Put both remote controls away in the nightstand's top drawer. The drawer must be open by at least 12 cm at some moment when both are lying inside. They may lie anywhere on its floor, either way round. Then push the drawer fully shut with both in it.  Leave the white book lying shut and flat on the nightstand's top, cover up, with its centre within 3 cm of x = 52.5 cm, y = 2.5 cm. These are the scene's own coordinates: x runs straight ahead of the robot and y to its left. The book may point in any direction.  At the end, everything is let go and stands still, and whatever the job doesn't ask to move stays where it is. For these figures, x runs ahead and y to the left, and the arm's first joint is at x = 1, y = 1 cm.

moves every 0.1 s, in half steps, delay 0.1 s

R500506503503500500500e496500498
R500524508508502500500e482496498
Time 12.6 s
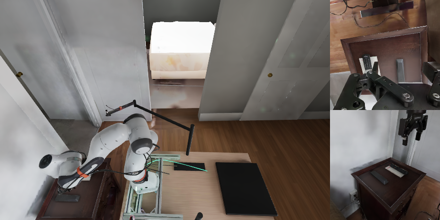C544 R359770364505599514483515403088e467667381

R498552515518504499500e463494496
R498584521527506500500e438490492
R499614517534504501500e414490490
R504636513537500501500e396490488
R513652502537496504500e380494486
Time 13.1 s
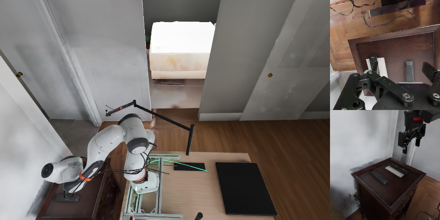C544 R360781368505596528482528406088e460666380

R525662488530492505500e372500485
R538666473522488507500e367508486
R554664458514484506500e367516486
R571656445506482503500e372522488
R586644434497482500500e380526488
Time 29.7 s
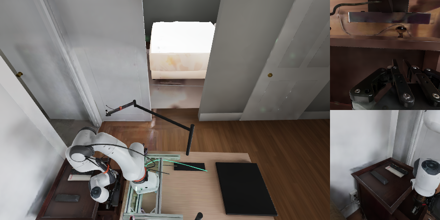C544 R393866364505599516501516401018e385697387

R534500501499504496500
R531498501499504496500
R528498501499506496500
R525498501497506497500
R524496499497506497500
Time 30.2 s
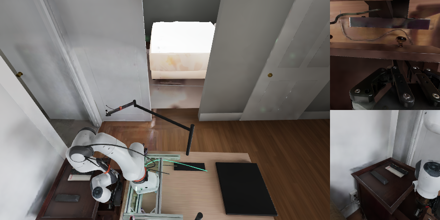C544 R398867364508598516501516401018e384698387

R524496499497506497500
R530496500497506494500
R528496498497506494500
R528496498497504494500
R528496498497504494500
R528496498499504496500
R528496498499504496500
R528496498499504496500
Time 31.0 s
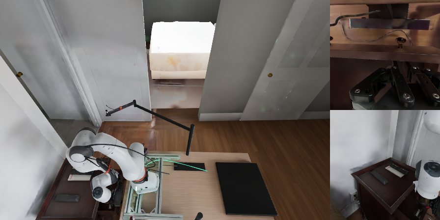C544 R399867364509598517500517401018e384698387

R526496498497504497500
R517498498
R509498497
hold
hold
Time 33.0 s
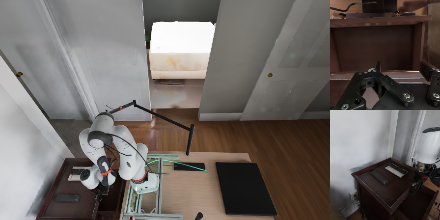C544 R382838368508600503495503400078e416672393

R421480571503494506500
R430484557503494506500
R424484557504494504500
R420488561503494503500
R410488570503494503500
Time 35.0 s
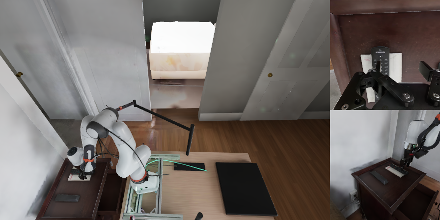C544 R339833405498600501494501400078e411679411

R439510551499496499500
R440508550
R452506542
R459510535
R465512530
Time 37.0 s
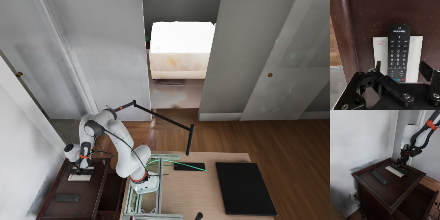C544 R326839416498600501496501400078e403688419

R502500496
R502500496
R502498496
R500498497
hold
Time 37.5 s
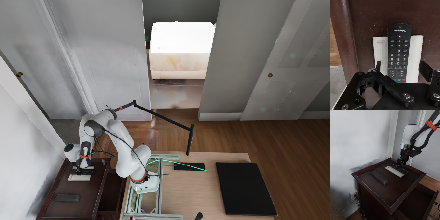C544 R326840416499600501496501400078e403688420

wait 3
R509516497
R513534496497498497500
R516550496
R513560499
R504556502
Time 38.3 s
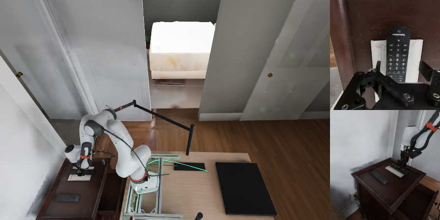C544 R328843415501600500498500400078e402690421

R492550500
R485534498501504504500
R482522498501504504500
R483510499503504506494
R484506501501504507494
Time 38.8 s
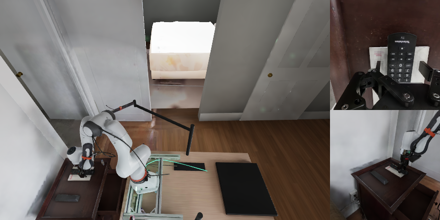C544 R330850415503600499498499400078e398694423

R487504501501502507494
R490504501500502506500
R493504498
R496504498
hold
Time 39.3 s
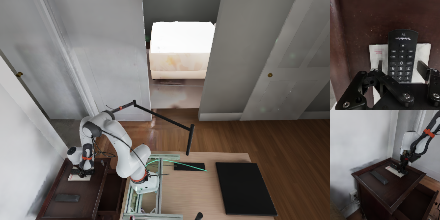C544 R328850415500600499497499400072e397695423

hold
hold
hold
hold
R500498500500500500460
R500498500500500500460
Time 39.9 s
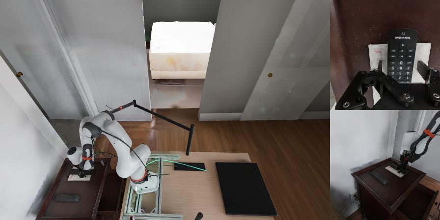C544 R328851415500600499497499400071e397695422

R500500500500500500460
R500500500500500500460
R500500500500500500460
R500500500500500500460
R500500500500500500460
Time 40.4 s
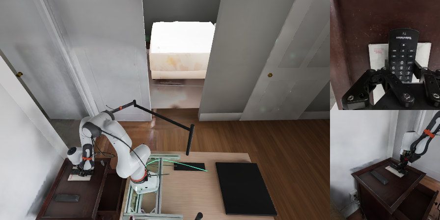C544 R328851415500600499497499400049e397695422

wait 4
R500468500
R500436500
R515398489502500496490
R537366482502500490490
R569378466503498483490
R594402457504496480490
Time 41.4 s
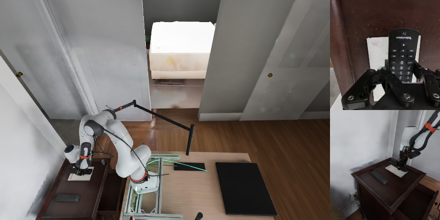C544 R326841413499600498495498400049e402690421

R610430448504494477490
R593456462502494482490
R589462464502496482490
R591464462502496479490
R597462454501496477490
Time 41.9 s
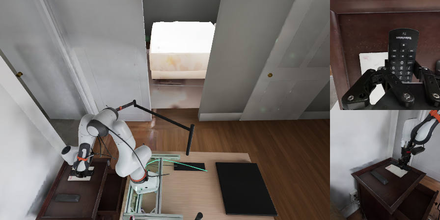C544 R338831403509600498496499400049e410680413

R578464466502496482490
R581464466503496483490
R586462466504496480490
R596462457502496479490
R579466470503496483490
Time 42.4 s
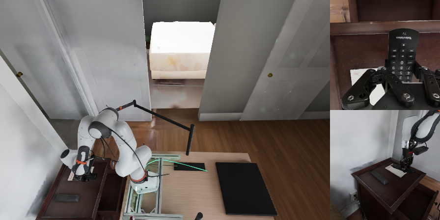C544 R350828394519598497496498400049e414676407

R583466472503494483490
R589468472504496480490
R598466464502496476490
R579472476502496482490
R582472476502496482490
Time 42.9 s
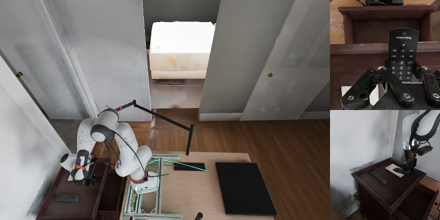C544 R362825385529596497496498400049e419672400

R589474475504496480490
R602474468502496476490
R583476478502494482490
R584478479502494482490
R590478477504496480490
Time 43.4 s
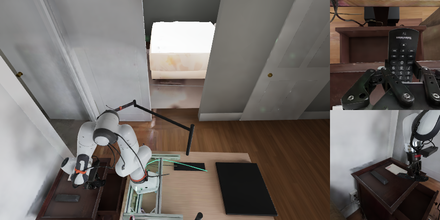C544 R374823379539592497497498400049e423670393

R602478471502496476490
R581480479502496482490
R583480478502496482490
R589480475501496480490
R600480470501496477490
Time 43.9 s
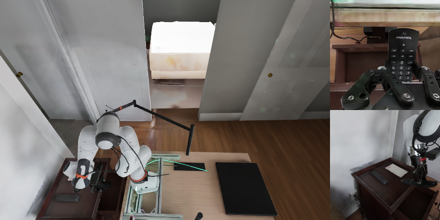C544 R388821373549587498497499400049e427668387

R581482479502496482490
R577484483501496483490
R571484483501496483490
R571484483501496483490
R566484483499496484490
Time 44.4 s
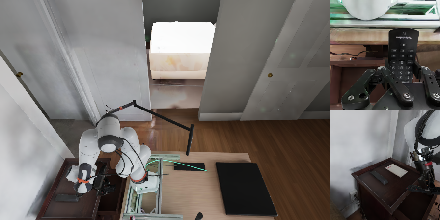C544 R400820368557582498498500400049e429668383

R557484485501498486490
R546484490500498489490
R540486493499498490490
R538486494500500492490
R538486494499500490490
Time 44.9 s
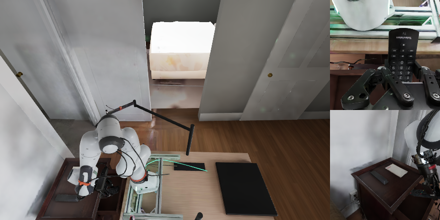C544 R406820365562579499498500400049e430667382

R538486494500498492490
R538486494500498492490
R536486494500498492490
R531486498500498492490
R526486498499498493490
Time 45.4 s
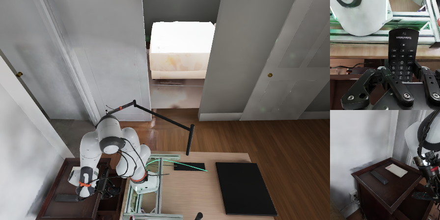C544 R410820363564577499499500400049e430667381

R521486499
R520488501
R520488501
R520488501
R515490502
R510492505
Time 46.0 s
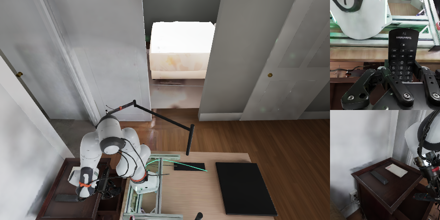C544 R412819363566575499499499400049e431667380

R504496504
hold
hold
hold
hold
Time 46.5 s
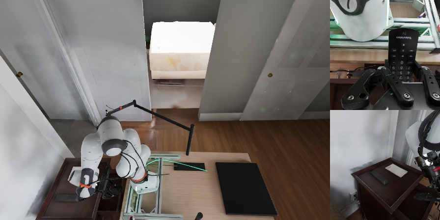C544 R413818364566575500500500400049e432667379

hold
R490526498
R480552496500502497490
R468578495500502494490
R460598480495508491490
R459604467490512490490
R462612462489512488490
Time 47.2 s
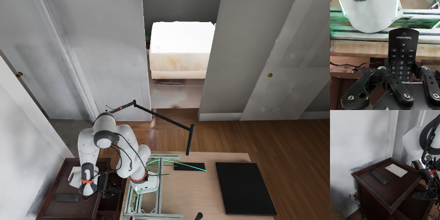C544 R409825368566575505504504400049e419671391

R463614463493510490490
R463612469497506491490
R460612474499504499490
R457614480501504507490
R462604483501504510490
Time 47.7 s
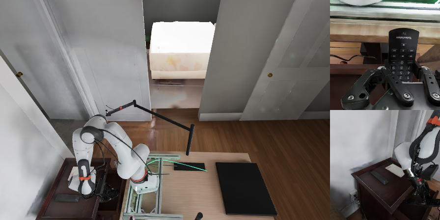C544 R402841365569572499501499400049e397687406

R467594487502504520490
R466586490503504530490
R471572492504502540490
R478560493504502543490
R486548494503502544490
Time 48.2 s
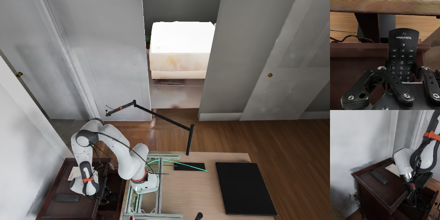C544 R394855364557582498500498400049e389695406

R487538495503502544490
R487532498504502545490
R487526498504502545490
R487528495502502547490
R489532491501502545490
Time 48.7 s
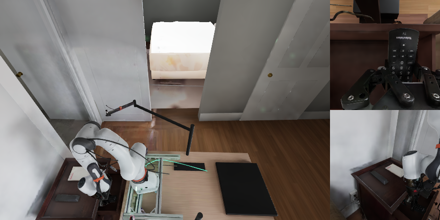C544 R388864365532595500499500400049e387696394

R495542488500502541490
R500556489499500534490e503600238
R507554493499500523490e501596298
R511562503501500516490e498604341
R510562510500502511490
